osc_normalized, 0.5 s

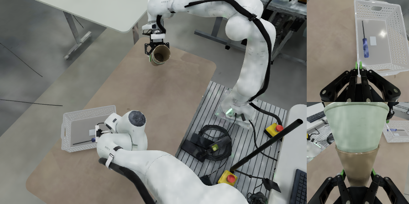R 515 -309 156, -38 60 -71, 82 57 4, 76. L 500 208 78, 41 15 -90, 61 -78 15, 8. Camera 155 420 1056, 24 -45 -86, -88 -47 0

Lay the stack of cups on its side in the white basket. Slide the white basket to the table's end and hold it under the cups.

[0.004, -0.457, -0.021, -0.579, -0.397, 0.169, 0.15, -0.036, -0.687, 0.006, -0.003, -0.006, -0.512, 1.00]
